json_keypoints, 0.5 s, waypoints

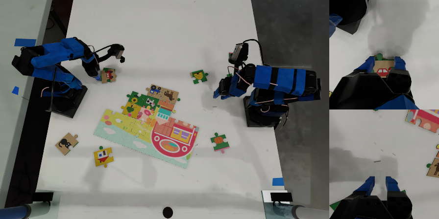R 28 -175 58, 5 20 -98, -3 98 20, 18. L 101 241 23, 1 -1 -100, 97 25 1, 32. Camera -262 -18 636, 37 2 -93, 8 -100 1
{"right": {"points": [22.0, -200.0, 175.1, 28.3, -193.9, 53.9, 27.2, -157.0, 61.6]}, "left": {"points": [99.8, 242.0, 143.2, 126.1, 247.4, 23.3, 75.6, 234.3, 23.0]}}

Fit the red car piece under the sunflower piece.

{"right": {"points": [21.9, -199.6, 175.7, 28.2, -193.0, 54.6, 27.3, -156.3, 62.3]}, "left": {"points": [99.4, 244.2, 137.2, 123.2, 249.1, 17.3, 78.1, 236.6, 17.0]}}
